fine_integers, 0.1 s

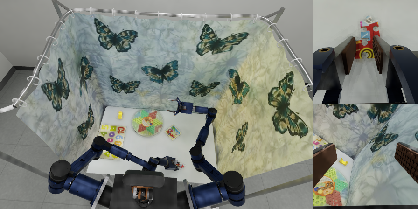R 586 -105 325, 11 99 -1, 75 -7 66, 75. L 241 -212 20, 17 -56 -81, -96 -27 -1, 24. Camera -146 -44 1390, 57 2 -82, 6 -100 2
58602,-10475,32507,-8969,-17160,-17789,7492,24098,-21154,2017,21343,-16255,7043,2381

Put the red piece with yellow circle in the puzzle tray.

58432,-10236,32375,-8963,-17136,-17741,7525,24092,-21143,1918,21359,-16251,7030,2221
